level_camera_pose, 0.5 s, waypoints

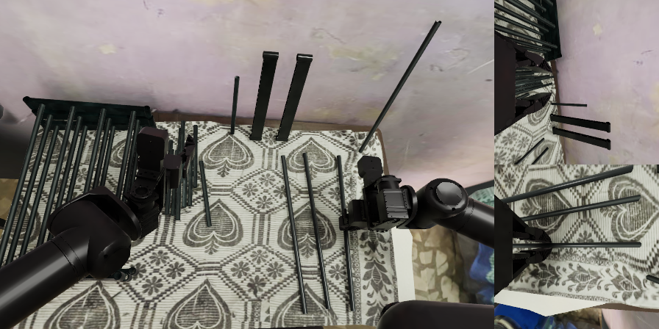R 369 830 195, 0 100 -1, 100 0 -4, 12. L -86 684 356, 15 47 87, 99 -1 -17, 48. Camera 853, 11 91 40, 99 -12 0
R592707299500600499600500496012 L479671339515547587599499483048

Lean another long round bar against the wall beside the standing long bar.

R592700300500600500600500496000 L478671339515547587599499483049
